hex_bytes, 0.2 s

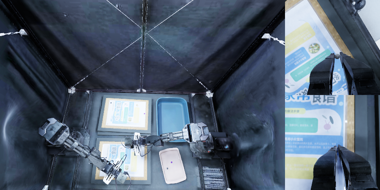R -58 1213 187, -59 81 -2, -3 0 100, 0. L -114 1153 4, 35 91 -22, -53 0 -85, 9. Camera 1238, 3 90 44, 100 -3 0

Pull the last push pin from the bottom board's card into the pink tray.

7FB8017FC80D7F17F5FFFA2869190184C82274DFFF
